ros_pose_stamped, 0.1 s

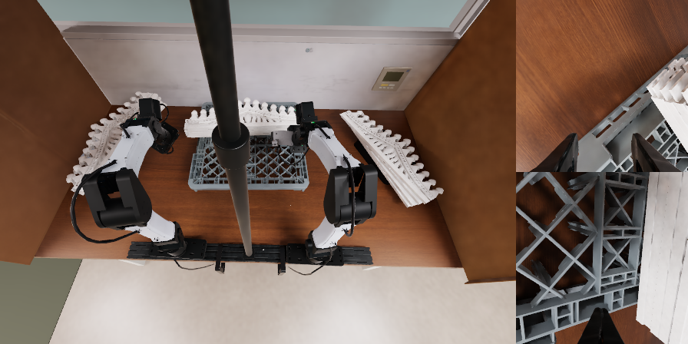R 407 -158 168, 49 17 -85, 86 9 51, 0. L 372 321 186, 48 12 -87, 78 -50 37, 34. Camera -145 -47 863, 50 2 -86, 5 -100 0
right_pose: {position: {x: 0.4071, y: -0.1578, z: 0.1677}, orientation: {x: 0.634, y: 0.725, z: 0.235, w: 0.133}}
right_gripper: {position: 0.0000}
left_pose: {position: {x: 0.3716, y: 0.3209, z: 0.1858}, orientation: {x: 0.831, y: 0.493, z: 0.246, w: 0.075}}
left_gripper: {position: 0.0340}

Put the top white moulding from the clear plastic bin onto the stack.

right_pose: {position: {x: 0.3969, y: -0.1593, z: 0.1645}, orientation: {x: 0.637, y: 0.725, z: 0.228, w: 0.129}}
left_pose: {position: {x: 0.3426, y: 0.3397, z: 0.1796}, orientation: {x: 0.883, y: 0.412, z: 0.222, w: 0.046}}
left_gripper: {position: 0.0421}
